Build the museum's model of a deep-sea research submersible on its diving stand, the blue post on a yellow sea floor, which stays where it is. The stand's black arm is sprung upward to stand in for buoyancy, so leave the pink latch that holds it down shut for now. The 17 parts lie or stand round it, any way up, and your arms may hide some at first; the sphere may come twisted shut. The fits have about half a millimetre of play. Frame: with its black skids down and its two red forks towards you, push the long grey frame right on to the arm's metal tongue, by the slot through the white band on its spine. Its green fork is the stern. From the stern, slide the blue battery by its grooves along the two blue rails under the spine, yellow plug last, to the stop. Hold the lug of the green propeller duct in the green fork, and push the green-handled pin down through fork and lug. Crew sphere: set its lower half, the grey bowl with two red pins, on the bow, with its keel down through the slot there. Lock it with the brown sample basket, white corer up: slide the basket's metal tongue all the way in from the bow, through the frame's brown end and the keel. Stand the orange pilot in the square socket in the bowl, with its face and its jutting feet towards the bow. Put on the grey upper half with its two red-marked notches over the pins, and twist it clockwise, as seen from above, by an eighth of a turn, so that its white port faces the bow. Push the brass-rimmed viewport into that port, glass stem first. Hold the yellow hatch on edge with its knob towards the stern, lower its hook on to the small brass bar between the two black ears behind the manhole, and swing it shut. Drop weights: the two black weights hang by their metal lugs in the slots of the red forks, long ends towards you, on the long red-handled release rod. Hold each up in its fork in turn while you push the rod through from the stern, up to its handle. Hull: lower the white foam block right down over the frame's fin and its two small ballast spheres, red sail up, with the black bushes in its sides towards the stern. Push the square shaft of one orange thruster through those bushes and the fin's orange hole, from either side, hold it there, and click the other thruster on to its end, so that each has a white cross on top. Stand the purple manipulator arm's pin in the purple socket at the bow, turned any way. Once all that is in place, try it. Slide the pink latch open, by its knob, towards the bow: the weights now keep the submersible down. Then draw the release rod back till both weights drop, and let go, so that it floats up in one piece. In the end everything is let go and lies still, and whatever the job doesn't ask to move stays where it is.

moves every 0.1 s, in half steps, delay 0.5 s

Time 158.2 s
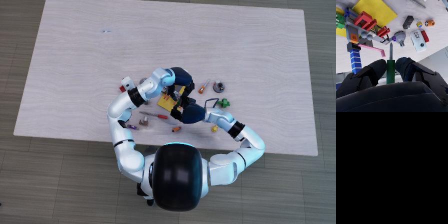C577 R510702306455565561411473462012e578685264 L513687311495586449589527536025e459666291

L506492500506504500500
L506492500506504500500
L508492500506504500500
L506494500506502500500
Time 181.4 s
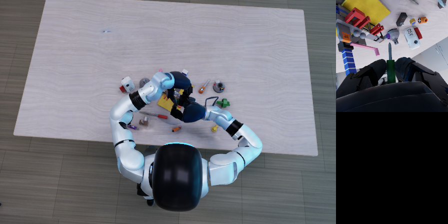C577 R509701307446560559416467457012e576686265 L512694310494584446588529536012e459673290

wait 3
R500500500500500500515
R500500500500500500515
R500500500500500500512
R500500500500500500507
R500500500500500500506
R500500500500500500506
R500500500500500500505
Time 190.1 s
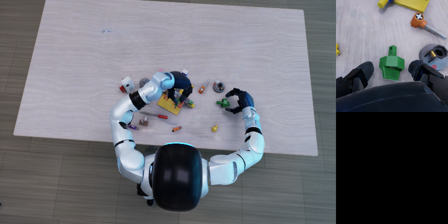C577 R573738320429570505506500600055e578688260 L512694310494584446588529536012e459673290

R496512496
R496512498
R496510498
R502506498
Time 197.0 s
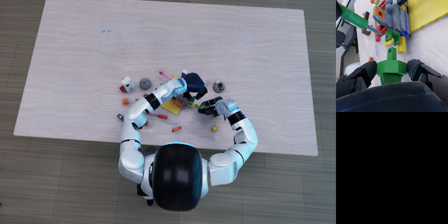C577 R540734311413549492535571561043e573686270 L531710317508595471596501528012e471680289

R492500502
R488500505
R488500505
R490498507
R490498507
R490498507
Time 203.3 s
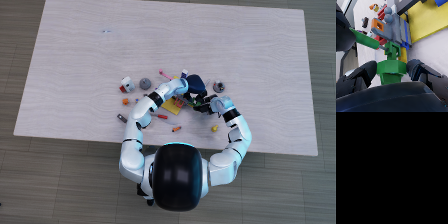C577 R535734314413549494536571560043e569688273 L531715317501596471598504518012e476679290

L500512500
L500512500
L500510500
L500508500498500502491
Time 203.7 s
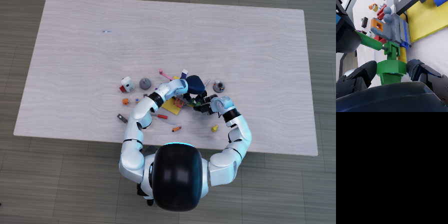C577 R535734314413549494536571560042e569688273 L531717317501596471598504518012e476680289

L500506500
L500506500
L500504500
L500504500
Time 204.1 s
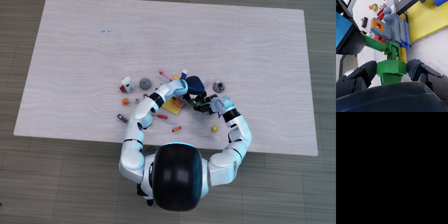C577 R535734314413549494536571560042e569688273 L531719317501596471598504518012e477680289

L500504500
L500506500
L500506500
L500500500
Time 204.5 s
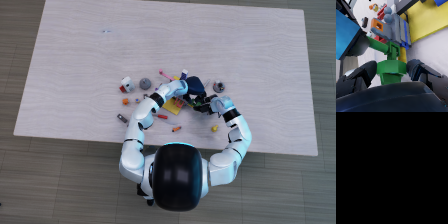C577 R535734314413549494536572560042e569688273 L531720317501596471598505518012e478680289

hold
hold
hold
hold
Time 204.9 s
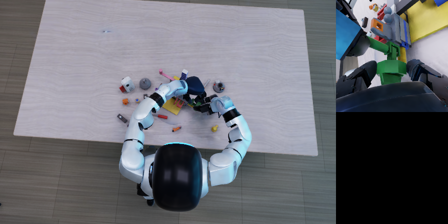C577 R535734314413549494536571560042e569688273 L531720317501596471598505518012e478680289

R500500500500500500517 L500502500500500500517
R500500500500500500517 L498502500500500500517
R500500500500500500515 L500502500500500500514
R502500500500500500509 L500500500500500498509
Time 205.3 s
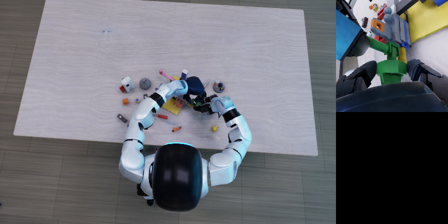C577 R535734314413549494536571560042e569688273 L531720317500596471598505518012e478680289

R502500500500502500507 L500500500500500500507
R502500500500500500506 L500500500500500500506
R502502500500502500506 L500500500500500500505
R504504498500500498505 L500500500500500500505
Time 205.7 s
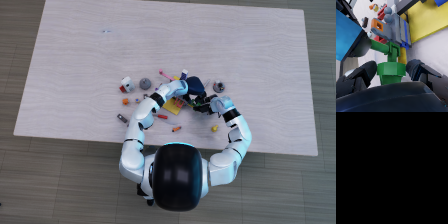C577 R535734314413548494535572560046e569688273 L531720317500596471598505518017e478680289

R504504500500500498505 L500500500500500500505
R504504498500500498505 L500500500500502500505
R504504498498502498505
R506504498500502498505
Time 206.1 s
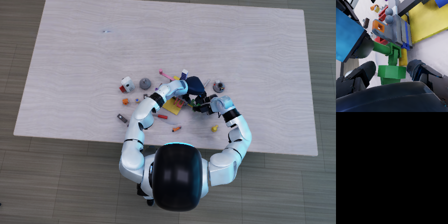C577 R534734314412548494535572560048e569688273 L531720317500596471598505518019e478680289

R506504498500502498505
R504504498498500498505
R506504498498502498505
R506504498498502498505
R506504498
R504504496
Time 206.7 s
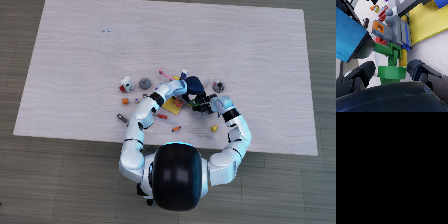C577 R534734314412548494535571561049e569688273 L531720317500596471598505518020e478680289

R504504496
R504504496
R504506496
R504506496
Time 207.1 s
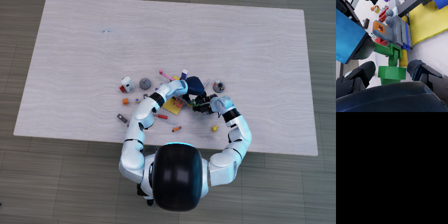C577 R534734314412548494535571561049e569688273 L531720317500596471598505517020e478680289

R504504496
R504504496
R504504498
R504504498
R504504498
R518496499 L498484504
R532488500 L496466508
R545466489504498500500 L475454519500492500500
R551450481508496498500 L454452529500482498500
R535460482508496500500 L461468522498484498500
R523456479510494501500 L459482518498482498506
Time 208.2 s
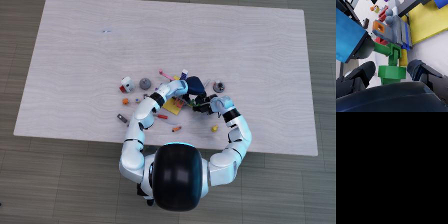C577 R535733314412547494535572560049e570687272 L531720317500596471598505517020e477679289

R526448472514494499500 L445490525498476500506
R534442470516494497500 L434490532500472502506
R535438476522490495500e544444455 L438494532502470502507
R541434484526488493500e539434454 L438496534502468502506
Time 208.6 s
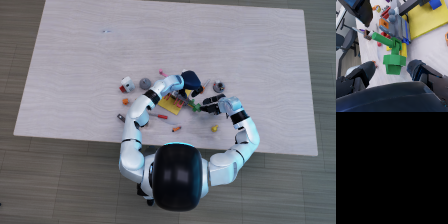C577 R543727312413549495535569563049e576683268 L524713322501596473597506525020e472678290

R539442488522488493500 L444498531502472502506
R535448490520484491500 L440502534504468504507
R548442501527484482500 L434506536506464504507
R540458502521488485500 L450504529506472504506
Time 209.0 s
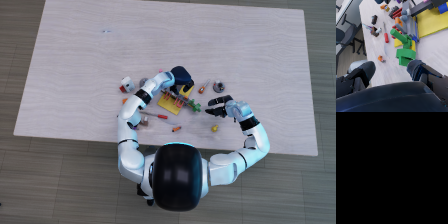C577 R548718308414550496533563571049e582677262 L514712327503596473592508538021e465678290

R537462512521486483500 L448504531506470504507
R541462520521484477500 L440508534508464506507
R554468533522482467500 L424512538510456507508
R553480543520482465500 L422510539510454507507
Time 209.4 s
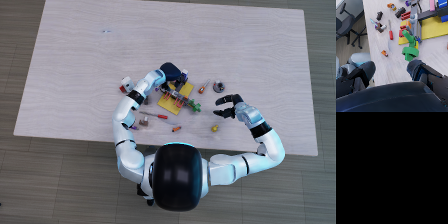C577 R556708305418557495530551581049e587667256 L504713332505597475583510555024e459678288

R540494532513490475500 L426510534513456509507
R529502516505498486500 L426512532513456509507
R516502505502502494500 L430514528515456511506
R514500505 L437514524513458509505
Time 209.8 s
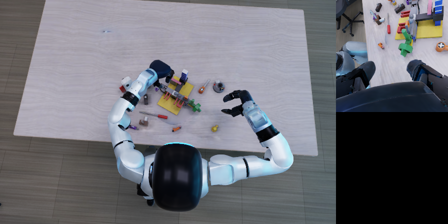C577 R561701308425566494526538589049e588661253 L494715338506598480570510571026e455679287

R512498503 L455508517510468507505
R512498505 L463510514510470507505
R512498505 L469512510511472509505
R512498503 L470514508511472509500
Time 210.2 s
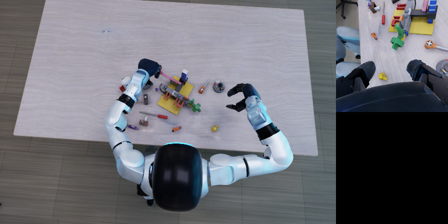C577 R564701311432573492523531592049e587661254 L483718343506599487550508586029e453680285

R512498503 L476514507508480508500
R510498503 L484516505506488506500
R512498505 L486516503504492504500
R512498503 L482518501504492506500
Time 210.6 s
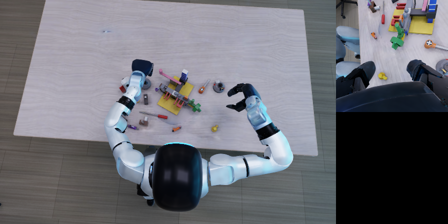C577 R564701311432573492523531592049e587661254 L477720345504600493533505594029e453682284

R512498503 L484518501502492506500
R512498503 L486516501502492504500
R512498505 L486510501502494504500
R512498503 L488504501
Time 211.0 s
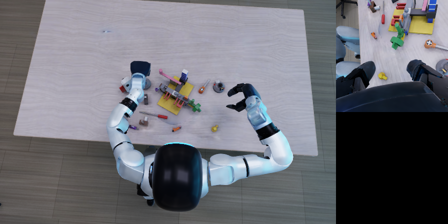C577 R564701311432573492523531592049e587661254 L475722346502600497525503597029e454684283

R512498503 L490502501
R512498503 L492502500
R512498505 L492502500
R512498503 L490502501
